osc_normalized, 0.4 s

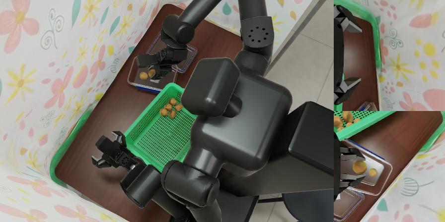R 341 -157 113, 37 19 -91, 64 -76 11, 36. L 352 222 201, 79 -13 -61, -16 -99 0, 107. Camera 43 299 1382, 12 -25 -96, -89 -46 0

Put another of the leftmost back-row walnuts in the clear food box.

[0.045, -0.056, -0.052, 0.021, 0.003, -0.033, 1.00, 0.000, 0.000, 0.000, 0.000, 0.000, 0.000, -1.00]
